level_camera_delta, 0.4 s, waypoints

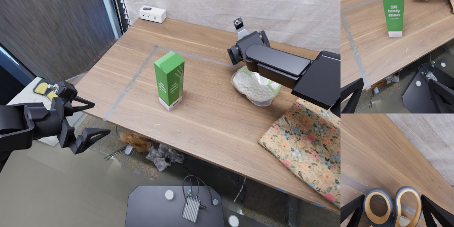R 314 410 534, 40 63 67, 81 -58 5, 85. L -195 357 190, 61 65 46, 60 0 -80, 99. Base. Camera 510, 0 87 50, 100 0 0

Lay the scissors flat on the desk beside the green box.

R499445506500500500459 L500500500500500500500 B500500500
